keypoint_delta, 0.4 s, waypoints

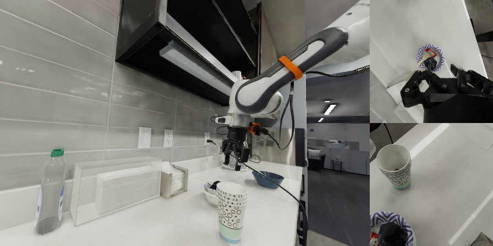R 205 123 557, -5 99 16, 33 17 -93, 66. Camera 299, -1 -8 100, 100 -6 0

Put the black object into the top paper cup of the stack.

R478506521483496497498500514
